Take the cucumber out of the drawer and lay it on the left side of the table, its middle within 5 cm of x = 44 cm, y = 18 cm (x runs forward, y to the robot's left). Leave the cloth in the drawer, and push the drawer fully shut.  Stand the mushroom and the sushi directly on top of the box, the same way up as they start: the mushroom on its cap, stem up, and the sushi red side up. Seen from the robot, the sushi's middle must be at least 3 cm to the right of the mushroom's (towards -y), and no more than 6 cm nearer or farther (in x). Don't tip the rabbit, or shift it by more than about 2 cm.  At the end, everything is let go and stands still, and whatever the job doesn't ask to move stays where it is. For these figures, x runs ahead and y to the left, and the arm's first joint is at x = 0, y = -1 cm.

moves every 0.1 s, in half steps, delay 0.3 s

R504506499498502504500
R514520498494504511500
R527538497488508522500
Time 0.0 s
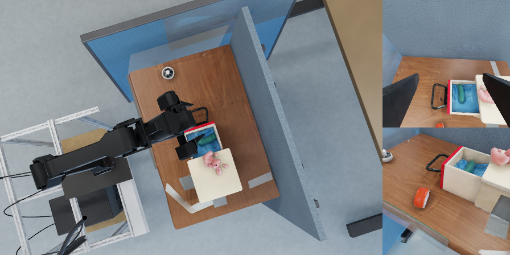C585 R505750276572563528537500407087

R537558493484510532500
R541574488478514540500
R542586483473516545500
R539592480470516547500
R533596480469514549500
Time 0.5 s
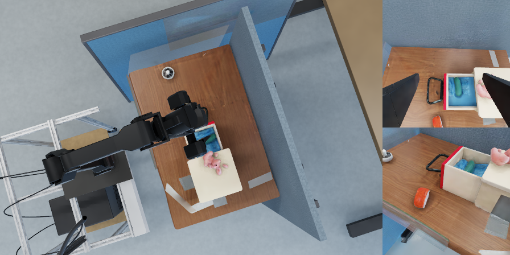C585 R511759275561577518532497405087

R525592479470512547500
R518586478471510542500
R510572479475508535500
R506556483481504526500
R505532490490502515500
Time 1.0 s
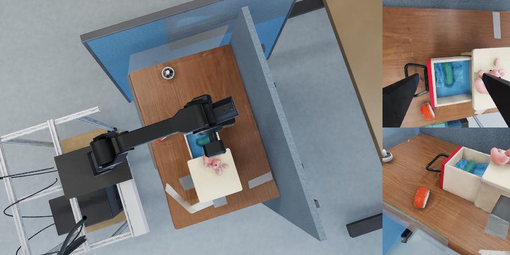C585 R519782271525596489525483405087

R502512496497502506500
hold
hold
hold
hold
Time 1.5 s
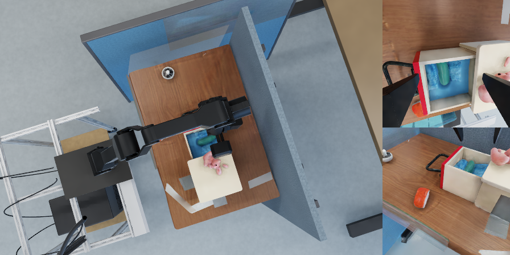C585 R521792268509597477525476406087

R499504499499500501460
R496508498498500504460
R493516498498500507460
R490522495498500510481
R487524495498500510500
R486526497498500510500
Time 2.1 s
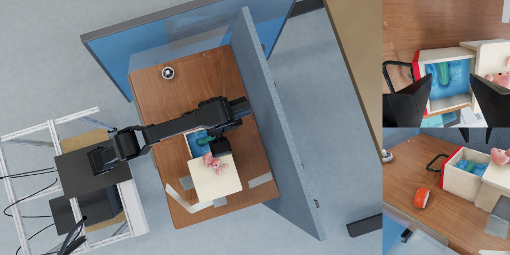C585 R520793268507597476525475406040

R489524497500500508500
R492524497498500507500
R493520498498500507500
R490520498498500507500
R493516498500500506500
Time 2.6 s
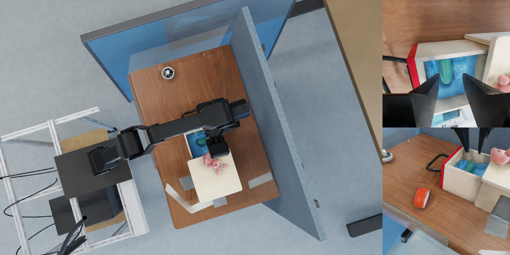C585 R518798267500597475527476407031

R497516500
R499514501500500503500
R499514501
R499512501
R499510501500500503500
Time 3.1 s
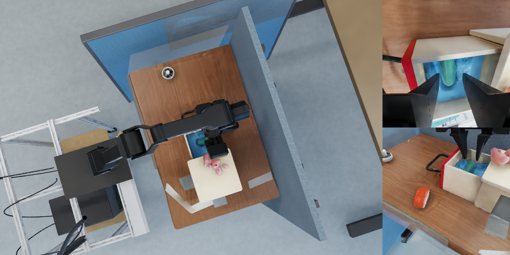C585 R516803266495597474527477407031

R500510500
R500508500
R497508500
R497510500
R500508500499500501500
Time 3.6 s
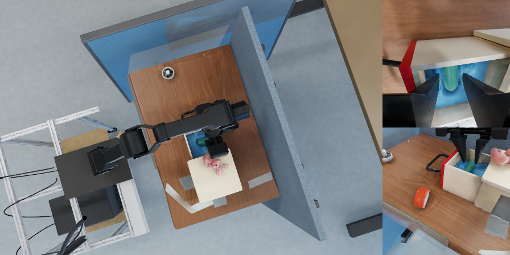C585 R516806266494596474528477407031

R501506501
R501508501
R503508503
R500510503
R500510503
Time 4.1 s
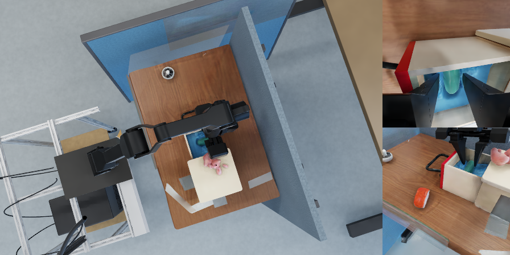C585 R516808266493596474528476407031

R500508503
R501504501
hold
hold
hold
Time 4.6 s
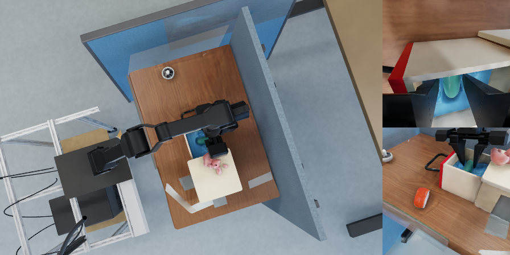C585 R516809266493596473528476407031

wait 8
R500500500500500500484
R497502500500500500484
R500500500500500500492
R500498500500500500493
R500500500500500500493
R500500500500500500493
R496488501
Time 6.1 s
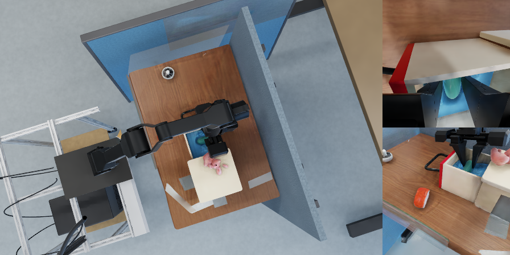C585 R516810267493596473529476407022

R491476503
R491470503501502499490
R491470503
R491472503501502499504
R494470505502504496500
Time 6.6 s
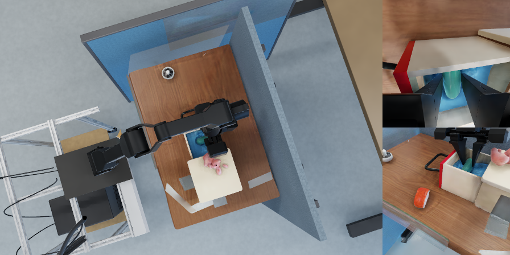C585 R516808267493596473529476407022

R493470507502508496500
R493470510502508496500
R491470508502508496500
R491474508502508496500
R493474510504510493500
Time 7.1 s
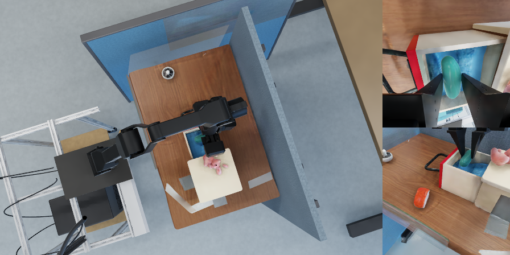C585 R513800268494597475524477406021

R495472510505510490500
R494470511503508489500
R494470511503508489500
R495474510505510490500
R497484506503506494500
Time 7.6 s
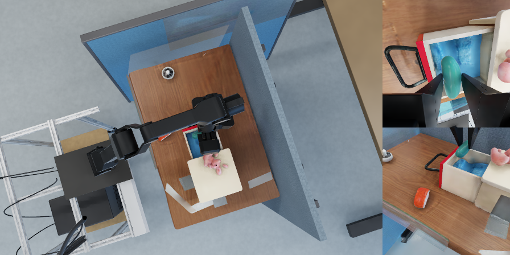C585 R511794270497597477516478404021

R499494501
hold
hold
hold
hold
